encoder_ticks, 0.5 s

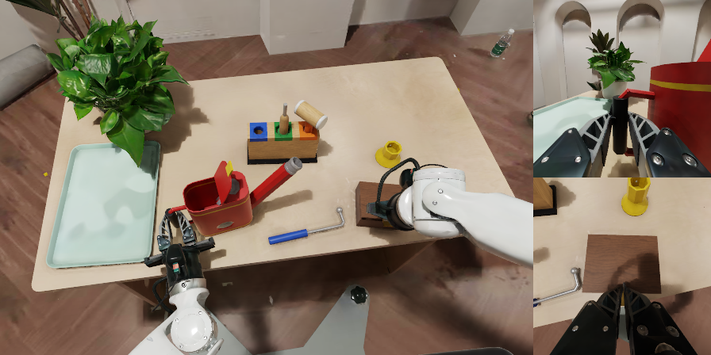R joints -39 -23 14 -116 129 22 -67, 374 -245 71, 30 -5 -95, -18 -98 0, 0. L joints 100 -51 -47 -97 -22 -29 54, 416 247 81, 98 21 0, 21 -98 3, 19. Camera 93 63 817, 48 -4 -88, -8 -100 0
1603,1787,2207,724,3515,2304,1284,0,3189,1464,1510,948,1799,1713,2662,19

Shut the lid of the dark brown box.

1591,1778,2198,737,3494,2295,1298,0,3189,1464,1510,948,1799,1713,2662,0
